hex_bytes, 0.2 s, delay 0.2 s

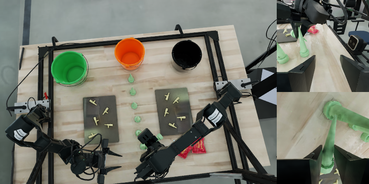R 64 984 14, -7 94 34, -68 -29 68, 17. L -97 956 -70, 96 27 -7, -7 0 -100, 40. Camera 1035, -1 97 25, 100 1 0

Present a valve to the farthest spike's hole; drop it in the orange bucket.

7E3823790800800800FFF8008008008008008007FA
